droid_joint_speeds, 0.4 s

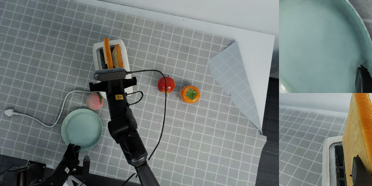R joints 37 109 -103 -16 29 30, 474 30 271, 75 41 -52, 37 -91 -18, 12. L joints -75 80 -25 43 40 -22, 138 133 28, 45 0 -89, -89 -2 -45, 5. Camera 348 -94 922, 10 2 -99, 21 -98 1

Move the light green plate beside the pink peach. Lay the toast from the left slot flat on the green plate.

[0.00, 0.00, 0.00, 0.00, 0.00, 0.00, 0.91, 0.07, -0.03, 0.05, 0.04, -0.04, 0.02, 1.00]
